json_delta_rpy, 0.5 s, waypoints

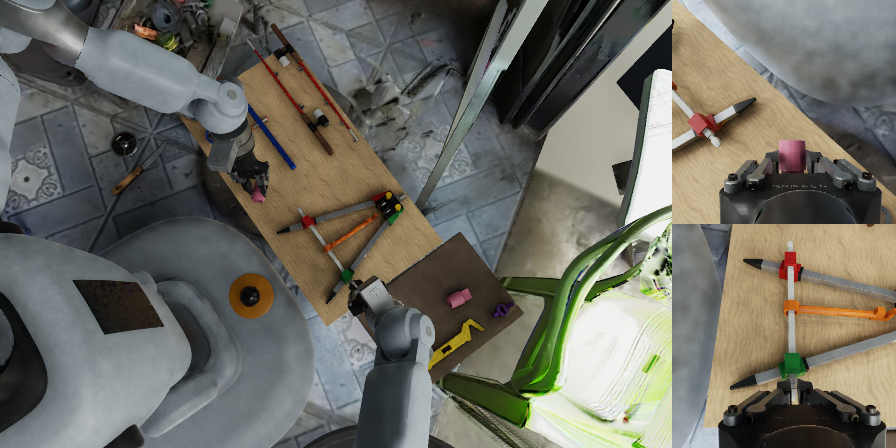R 388 -104 197, 0 48 -88, 100 0 0, 7. L 331 192 206, -9 -32 -94, -69 70 -17, 29. Camera 279 -181 1424, 13 17 -98, 81 -58 0

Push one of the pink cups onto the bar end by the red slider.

{"right": {"grip": 0.00}, "left": {"position": {"x": 19.0, "y": -8.5, "z": -0.1}, "rotation": {"roll": -6.6, "pitch": 4.4, "yaw": 31.8}, "grip": 0.00}}
